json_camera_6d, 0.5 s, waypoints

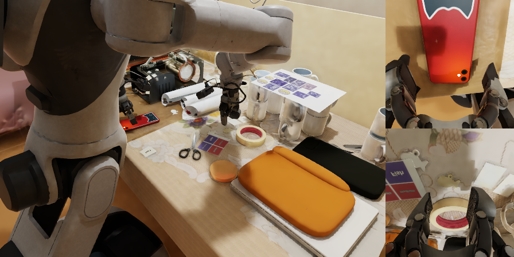R 135 -32 1063, 0 83 56, 60 -45 66, 53. L -245 -45 1088, 21 73 65, 52 48 -71, 97. Camera 617, 1 -83 -56
{"right": {"position": [0.135, -0.032, 1.063], "rotation": [-0.797, -0.342, 0.498, 0.604, -0.449, 0.658], "gripper": 0.053}, "left": {"position": [-0.245, -0.045, 1.088], "rotation": [0.831, -0.483, 0.276, 0.516, 0.483, -0.708], "gripper": 0.097}}

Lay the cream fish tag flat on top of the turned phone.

{"right": {"position": [0.135, -0.032, 1.063], "rotation": [-0.798, -0.342, 0.497, 0.603, -0.450, 0.658], "gripper": 0.052}, "left": {"position": [-0.238, -0.071, 1.078], "rotation": [0.829, -0.490, 0.270, 0.516, 0.484, -0.707], "gripper": 0.097}}
